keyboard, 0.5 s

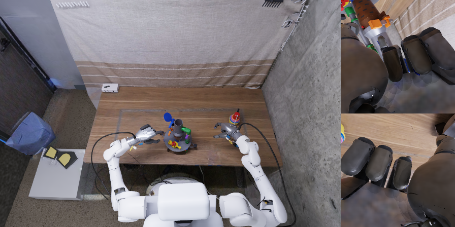R 289 1193 602, -45 89 8, -27 -5 -96, 57, tips -56 -131 234, -55 -198 235, -22 -142 136, 2 -144 130, 17 -149 127. L -88 1175 565, 49 82 31, 46 -54 70, 35, tips -74 148 215, -73 192 216, -40 150 120, -16 154 117, 1 158 112. Camera 1402, -1 84 54, 100 2 0

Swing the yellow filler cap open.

R> z2 L> d24 f7 s19 i14 q2 j14 x1
